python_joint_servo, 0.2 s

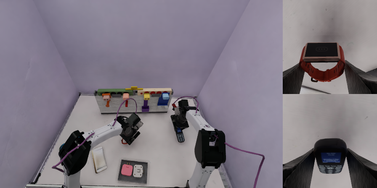R joints 0 111 85 -51 0 -11, 386 -312 74, 23 1 -97, 16 -99 3, 50. L joints -42 113 84 -48 -5 1, 304 57 63, 23 -10 -97, -66 -75 -8, 64. Camera -46 -24 880, 69 -1 -72, 1 -100 3
right.servo_j([-0.003, 1.939, 1.488, -0.894, -0.004, -0.191])
right.gripper.move(0.050)
left.servo_j([-0.730, 1.967, 1.469, -0.837, -0.087, 0.023])
left.gripper.move(0.064)

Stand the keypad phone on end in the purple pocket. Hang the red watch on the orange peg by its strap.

right.servo_j([0.081, 1.715, 1.215, -0.521, 0.009, -0.061])
right.gripper.move(0.009)
left.servo_j([-0.687, 1.776, 1.260, -0.582, -0.190, -0.019])
left.gripper.move(0.062)
